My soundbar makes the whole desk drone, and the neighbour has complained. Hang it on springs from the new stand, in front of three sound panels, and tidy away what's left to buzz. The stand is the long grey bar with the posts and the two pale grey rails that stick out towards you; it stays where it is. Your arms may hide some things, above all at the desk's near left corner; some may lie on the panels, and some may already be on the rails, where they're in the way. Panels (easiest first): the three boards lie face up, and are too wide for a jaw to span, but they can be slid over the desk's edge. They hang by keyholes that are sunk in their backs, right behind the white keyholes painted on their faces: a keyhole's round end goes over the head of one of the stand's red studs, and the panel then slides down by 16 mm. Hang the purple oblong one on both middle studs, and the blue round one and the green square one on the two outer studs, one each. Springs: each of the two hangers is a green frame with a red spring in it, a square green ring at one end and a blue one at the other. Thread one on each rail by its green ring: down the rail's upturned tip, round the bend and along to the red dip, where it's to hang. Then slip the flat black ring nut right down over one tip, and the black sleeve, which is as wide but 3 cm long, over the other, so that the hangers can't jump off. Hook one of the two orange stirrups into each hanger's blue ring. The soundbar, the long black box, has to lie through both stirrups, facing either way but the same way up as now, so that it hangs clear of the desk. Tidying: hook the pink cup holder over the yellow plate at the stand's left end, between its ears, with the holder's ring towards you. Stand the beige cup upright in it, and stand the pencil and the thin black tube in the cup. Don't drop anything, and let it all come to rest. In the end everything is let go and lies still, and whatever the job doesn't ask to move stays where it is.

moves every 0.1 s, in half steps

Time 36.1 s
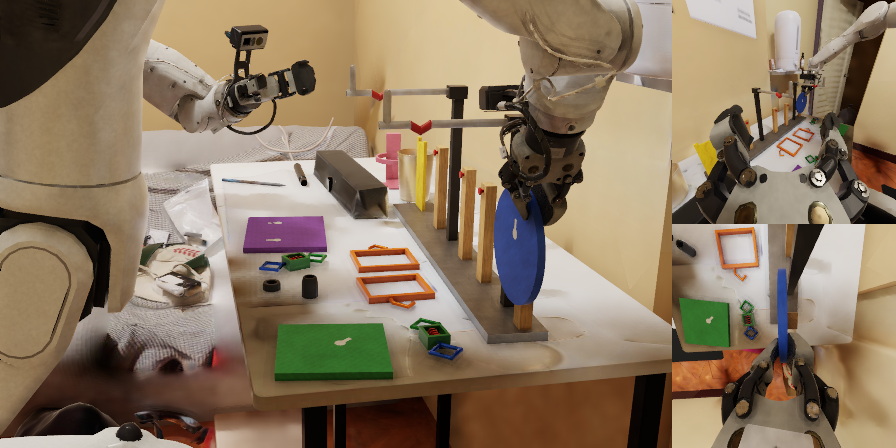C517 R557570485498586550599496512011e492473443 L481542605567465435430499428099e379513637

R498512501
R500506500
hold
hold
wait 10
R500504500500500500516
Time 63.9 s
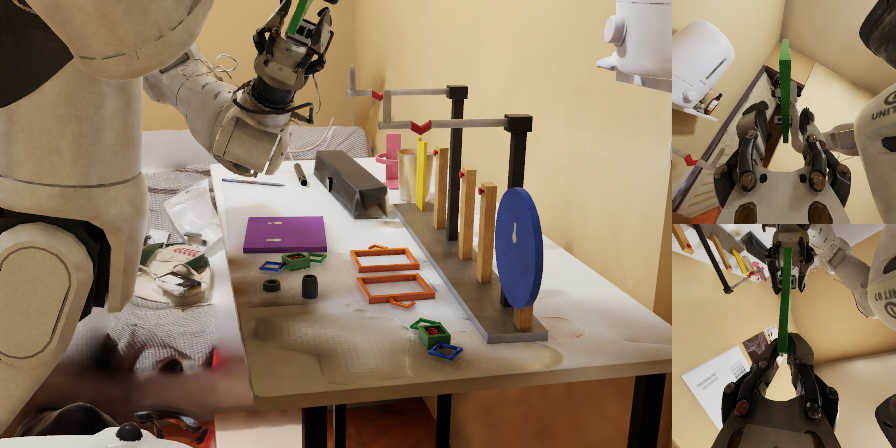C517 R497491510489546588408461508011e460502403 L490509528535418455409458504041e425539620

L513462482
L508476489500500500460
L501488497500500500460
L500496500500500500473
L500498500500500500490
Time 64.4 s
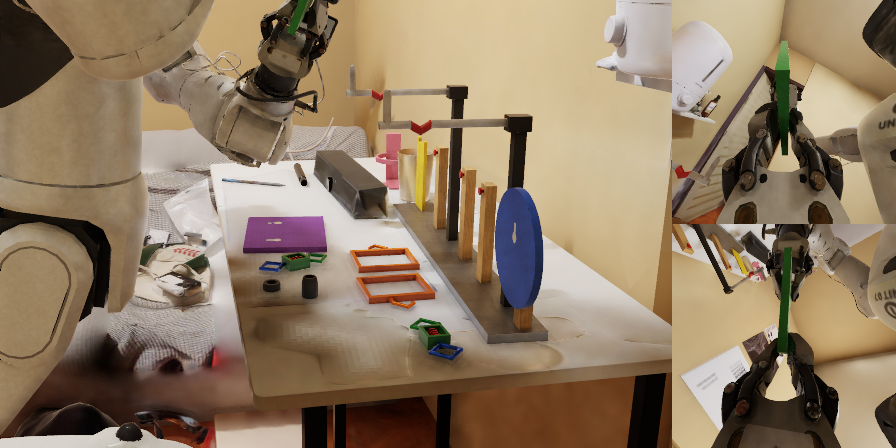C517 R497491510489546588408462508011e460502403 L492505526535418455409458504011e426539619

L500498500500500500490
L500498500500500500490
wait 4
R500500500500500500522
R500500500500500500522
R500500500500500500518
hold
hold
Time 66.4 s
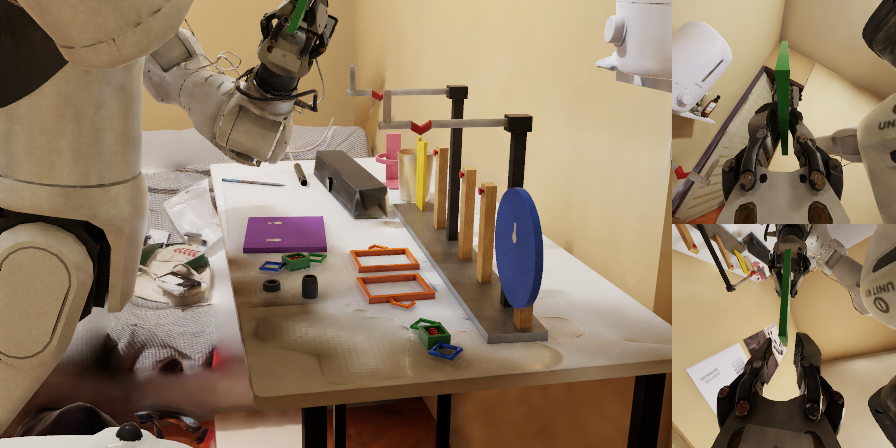C517 R497488504488546588408462508031e457500400 L491505526535418455409458504011e426539619

R506488481
R506488478
R505490484
R505492484
R504492486e489488492
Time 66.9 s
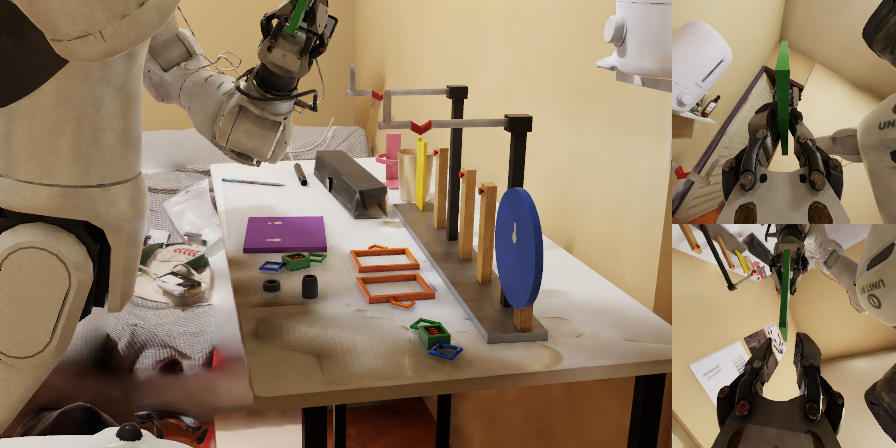C517 R498486500488546588408462508031e455498399 L491505526535418455409458504011e426539619

R506492485
R504494486
R504496491
R503498496
hold
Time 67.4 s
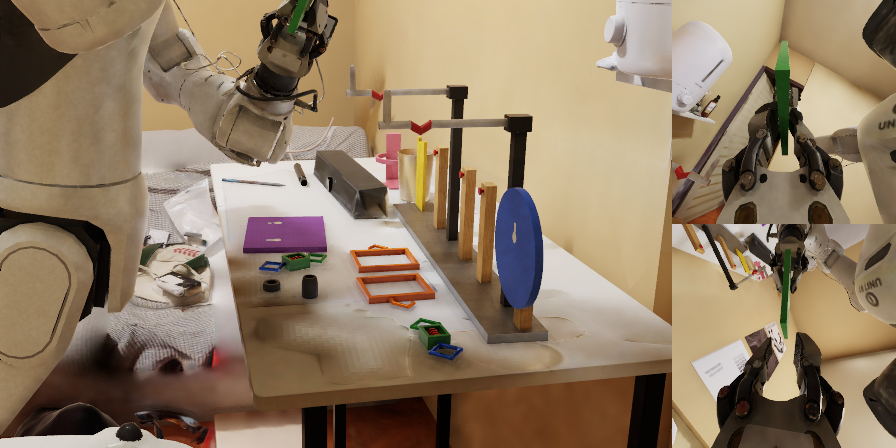C517 R498485498489546588408462508031e454497398 L491505526535418455409458504011e426539619

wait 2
R502500499501502502500e497502499
R501502502505502509500e498506501
R498506505507502521500e498512501
R498510505510504531500e497520504
R501514506513506541500e496528505
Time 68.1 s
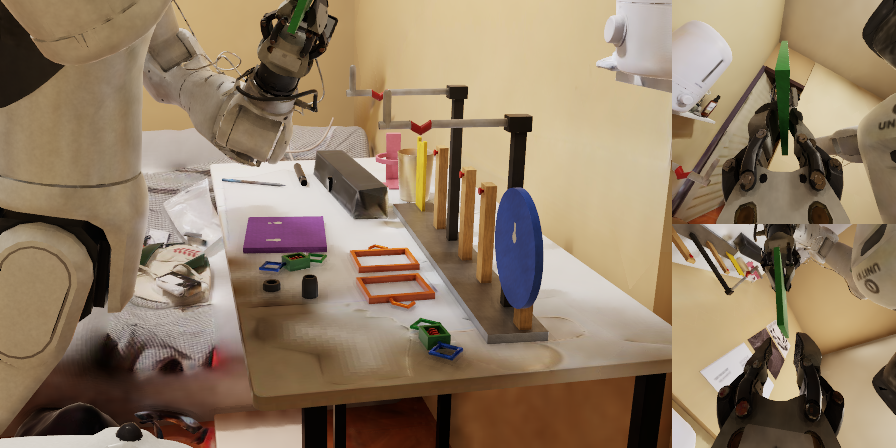C517 R498486499484539591416447508031e453500399 L492505526535418455409458504011e426539619

R503516505516506550500e492534507
R504520503519506556500e489540506
R509524500520508562500e483544507
R513530495521510571500e477546508
R517536489521510575500e470548507
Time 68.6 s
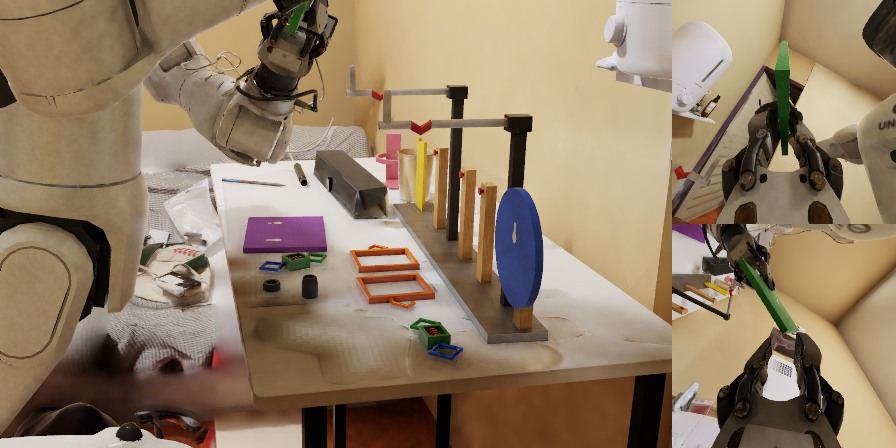C517 R499490499476511597456410499031e449510400 L492505526535418455409458504011e426539619

R520544482521510580500e464550509
R522550474520510582500e456548508
R523558467521510584500e449546507
R523566460521510584500e442540507
R521576454522510586500e435536506
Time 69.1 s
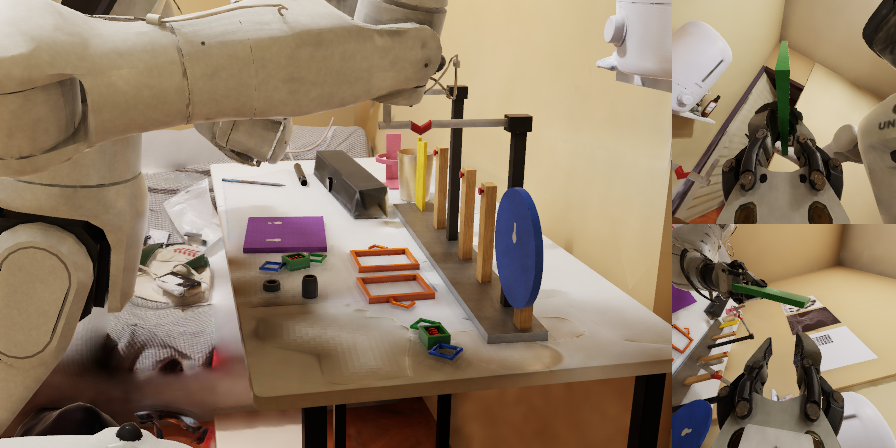C517 R504503491489477597527406481031e437520402 L492505526535418455409458504011e426539619

R517582447521512584500e429530505
R511588441519510581500e425522505
R504590436520510578500e425514505
R496590434520512574500e425506505
R487588434519512567500e427498504
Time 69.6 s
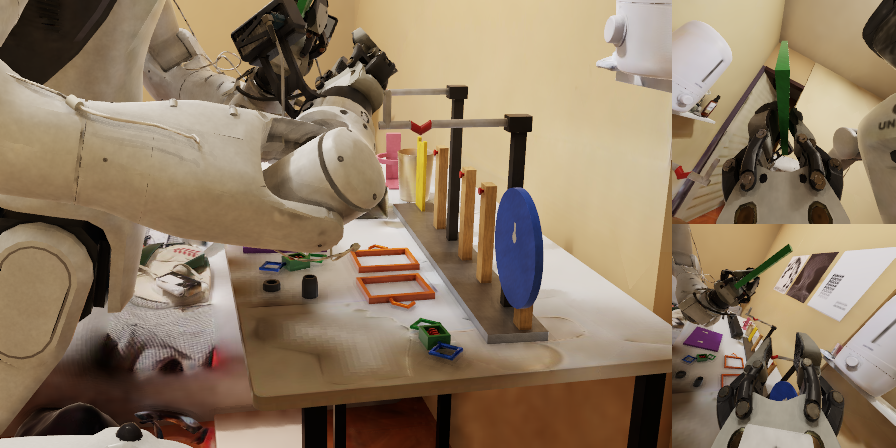C517 R506522476519462590577449462031e420524403 L492505526535418455409458504011e426539619

R482584434518510561500e433494503
R477576437516510555500e440490503
R475568443515510549500e446488502
R475558450513508541500e455486502
R477546458510506531500e464488501
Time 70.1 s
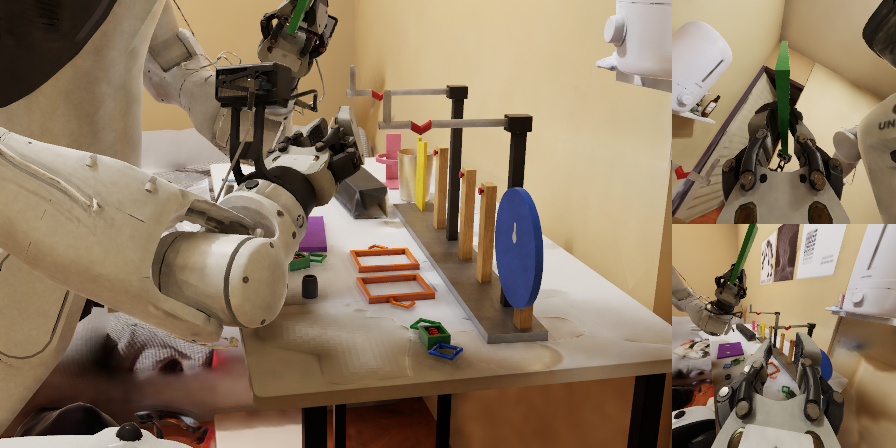C517 R500538462542462583587491452031e407522404 L492505526535418455409458504011e426539619

R483532468507506521500e473490501
R489520481505504513500e483494502
R495510491501502506500e491498500
R499504498
hold
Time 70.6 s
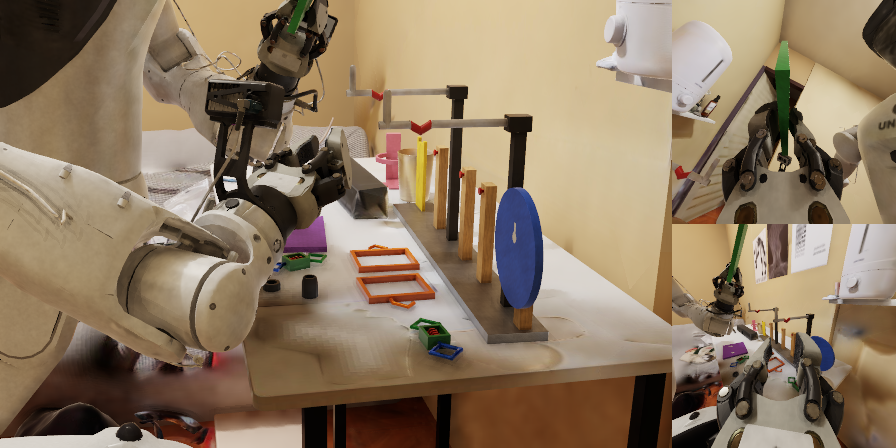C517 R499541459546464581586499450031e403521404 L492505526535418455409458504011e426539619

hold
hold
hold
R500500500500500500540
R500500500500500500540
R500500500500500500540e514480483
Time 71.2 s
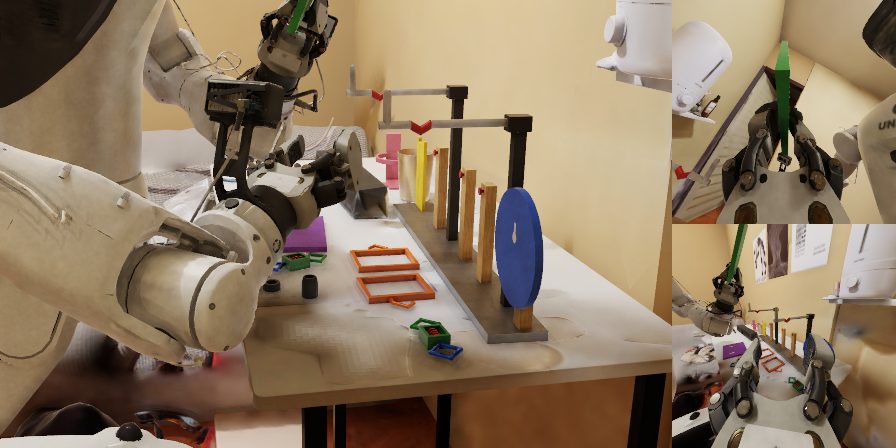C517 R499541459547463580586499449068e404521404 L492505526535418455409458504011e426539619

R500500500500500500538e519476480
R497502504499498503527 L498508513
R497502504501498502513 L496514525
L476528506496506505490
Re512486489 L455536481490510508490
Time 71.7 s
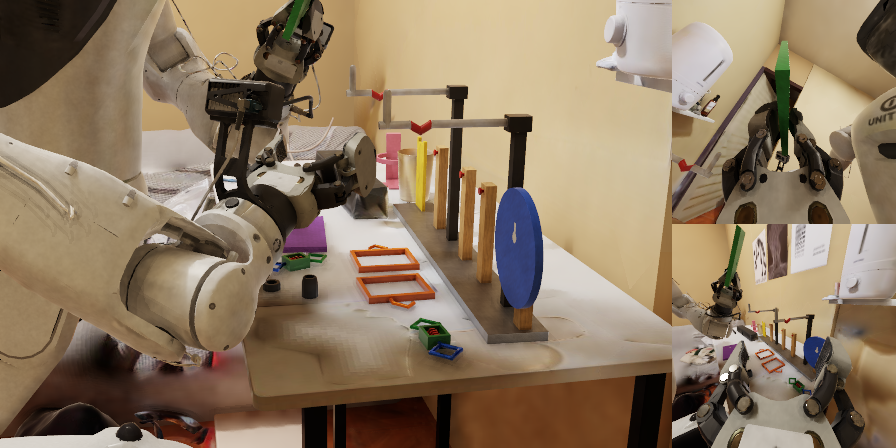C517 R499541459547463580586499449100e406518401 L488508528535417456410458507011e424539620

Re514484488 L459532475490510508490
L461534476493510508490
L457540471494514510490
L448546464495516512490e489512481
L464532476495510507490
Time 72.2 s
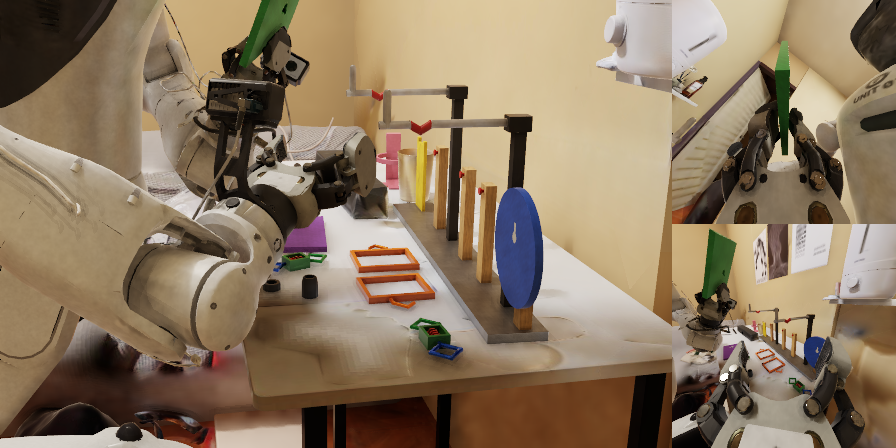C517 R499541459546463581587499450100e407516400 L478517521537417458415452519011e420543615

L472542486501510506490
L471558493507512508490
Re508490493 L468572495510512510490
Re508490493 L478550498507508508490
L492548511512508505490
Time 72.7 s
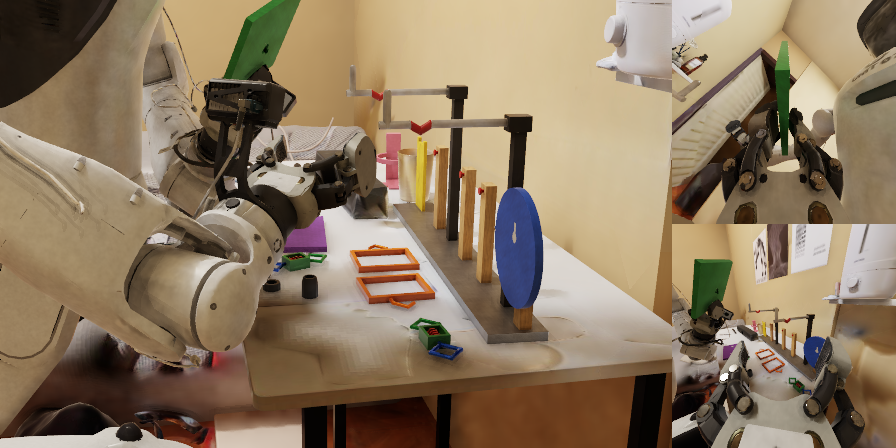C517 R499541459546463581587499450100e408515399 L472529520538422451420446524011e418543615

L499558523520508503490
L503572530527508503490
L501546518517506502490
L509540525518504499490
L515546535524506498490e527470540
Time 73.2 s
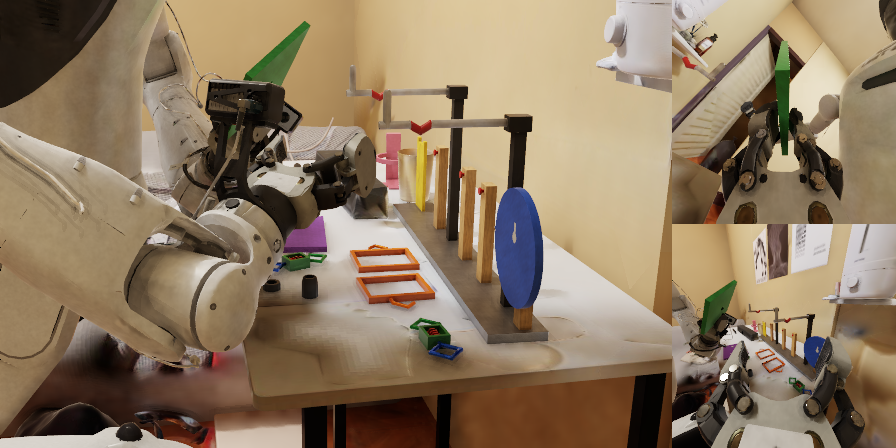C517 R499541459546463581587499450100e408515399 L473542526536432437422441519011e419539622

L519552542527504499490e531464544
L521546543528504496490
L527546545532504496490
L528538542528504496490
L528534542527504494490
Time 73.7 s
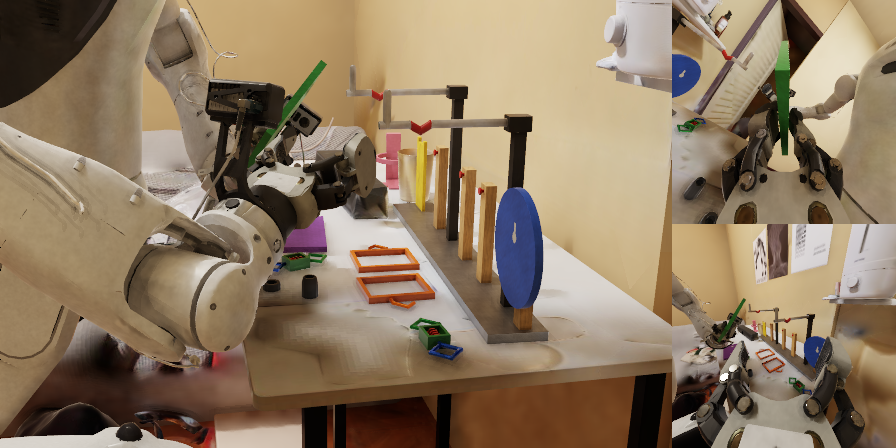C517 R499541459546463581587499450100e408515399 L479553537532448421421440507011e425530632

L530538547530504493490e532458533
L529530544527502494490e533460527
L530528543527504494490
L535530547530506493490
L533524543526502493490
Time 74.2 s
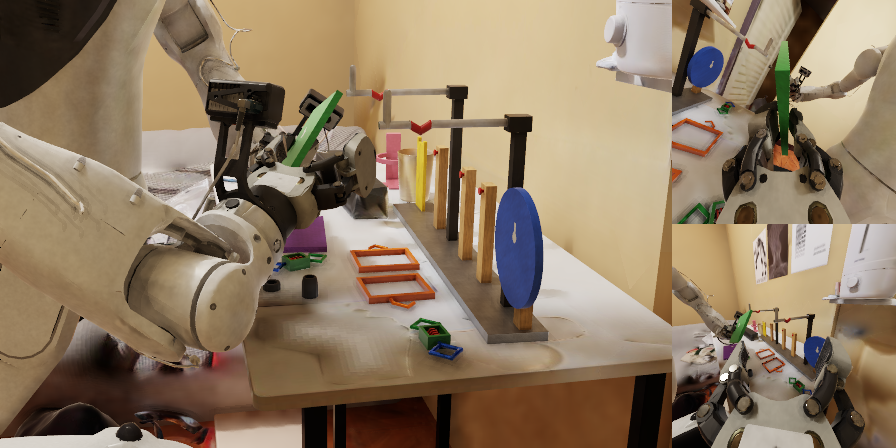C517 R499541459546463581587499450100e408515399 L486562547527468409417444495011e430522638

L533522543526502493490
L538524548530504493490e528458519
L535518542524502494490e529462516
L534518541525504491490
L538522548531506490490
